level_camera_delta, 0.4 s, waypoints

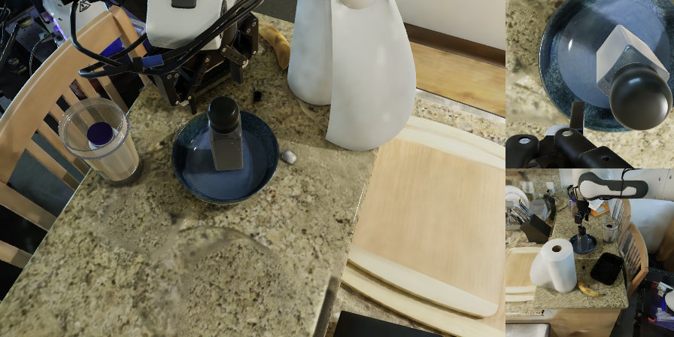R -52 426 327, 2 100 0, 77 -1 64, 78. Camera 641, 0 90 44, 100 0 0

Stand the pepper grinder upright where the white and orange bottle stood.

R513502503501494502501
